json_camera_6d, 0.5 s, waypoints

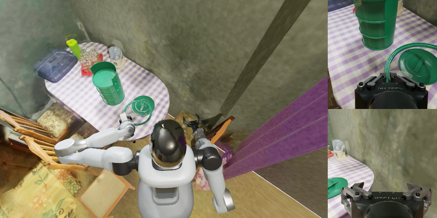R 204 44 1389, -21 -70 68, 98 -17 13, 102. L -310 59 1383, -26 -23 94, 93 -32 18, 11. Camera 1470, 1 -47 -88
{"right": {"position": [0.204, 0.044, 1.389], "rotation": [-0.026, -0.694, -0.719, 0.977, -0.171, 0.130], "gripper": 0.102}, "left": {"position": [-0.310, 0.059, 1.383], "rotation": [-0.257, -0.919, -0.297, 0.930, -0.319, 0.183], "gripper": 0.011}}

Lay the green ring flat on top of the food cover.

{"right": {"position": [0.204, 0.044, 1.389], "rotation": [-0.026, -0.694, -0.719, 0.977, -0.171, 0.130], "gripper": 0.102}, "left": {"position": [-0.371, -0.121, 1.310], "rotation": [-0.238, -0.922, -0.306, 0.941, -0.297, 0.162], "gripper": 0.000}}
